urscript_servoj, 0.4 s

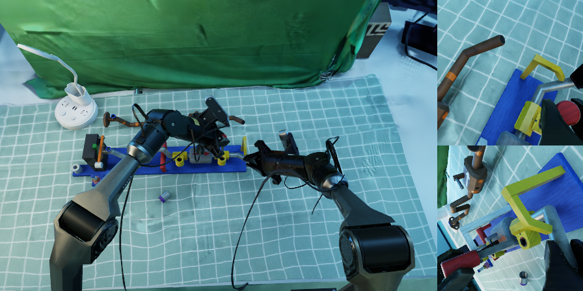R joints 5 102 -55 73 41 -9, 387 -142 88, 38 65 -66, -53 -43 -73, 14. L joints -33 123 -116 -30 57 40, 427 -63 153, 19 -61 -77, -89 -44 13, 18. Camera 48 -27 902, 43 -3 -90, -3 -100 2
servoj([0.0849, 1.7835, -0.9599, 1.2782, 0.7132, -0.1649]) # right
rq_move(218) # right
servoj([-0.5801, 2.1489, -2.0251, -0.5195, 0.9993, 0.6974]) # left
rq_move(210) # left

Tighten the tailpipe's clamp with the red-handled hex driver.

rq_move(255) # right
servoj([-0.5758, 2.1734, -2.0942, -0.5119, 1.0709, 0.6613]) # left
rq_move(249) # left
